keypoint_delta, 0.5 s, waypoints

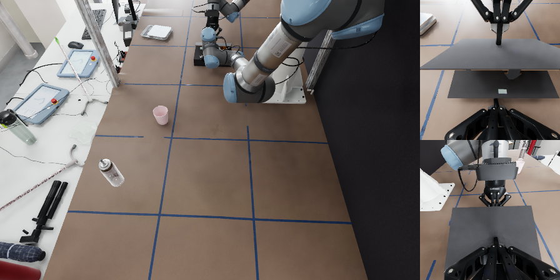R 8 919 1420, -3 81 -59, -100 0 6, 0. L -5 988 1286, 3 91 42, 100 0 -6, 0. Camera 1020, 0 82 57, 100 1 0

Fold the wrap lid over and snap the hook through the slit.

R505508482499503503499503503 L500500500496500500505500500
